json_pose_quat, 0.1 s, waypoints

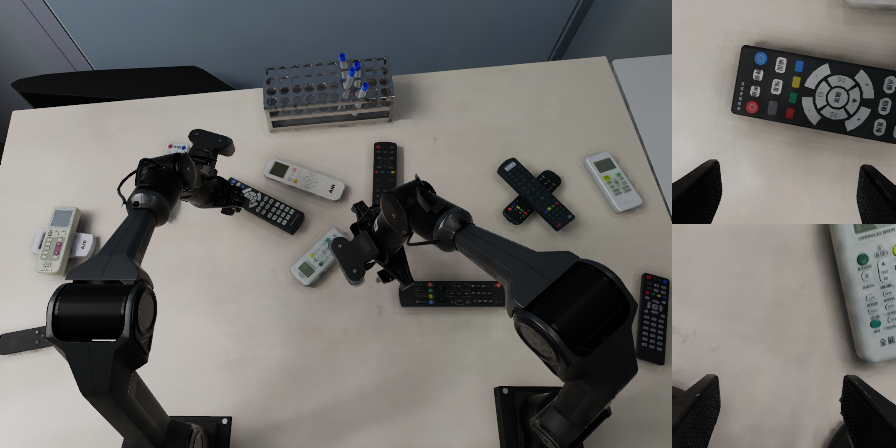R 282 -42 72, -4 20 -98, 91 42 5, 67. L 431 231 65, 19 -15 -97, -42 -91 5, 66. Camera 5 12 886, 40 0 -92, -7 -100 -4
{"right": {"position": [0.282, -0.042, 0.072], "rotation": [0.069, -0.532, -0.840, -0.075], "gripper": 0.067}, "left": {"position": [0.431, 0.231, 0.065], "rotation": [0.052, 0.970, -0.210, 0.111], "gripper": 0.066}}

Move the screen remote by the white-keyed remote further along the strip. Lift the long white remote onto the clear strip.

{"right": {"position": [0.302, 0.005, 0.078], "rotation": [0.067, -0.461, -0.882, -0.069], "gripper": 0.068}, "left": {"position": [0.474, 0.305, 0.074], "rotation": [0.024, 0.984, -0.146, 0.100]}}
